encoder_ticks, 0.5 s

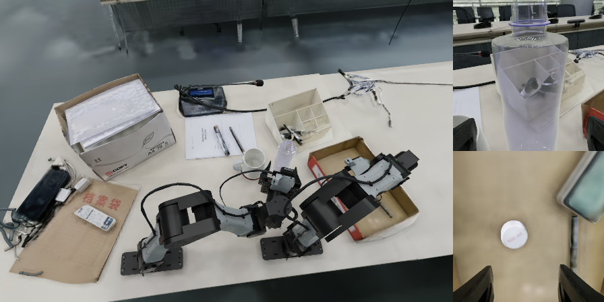R joints -64 86 58 -51 -3 -80, 139 -486 88, 14 -14 -98, 28 -94 18, 50. L joints -81 118 59 52 -59 -5, 221 -221 159, 93 -36 -6, -36 -93 -1, 80. Camera -136 -23 942, 49 -3 -87, -10 -100 -2
1324,3022,2707,1464,2009,1133,50,1129,3390,2720,2640,1375,1986,80

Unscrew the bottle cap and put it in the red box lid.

1322,3014,2709,1463,2001,1133,50,1126,3377,2711,2633,1379,1982,80
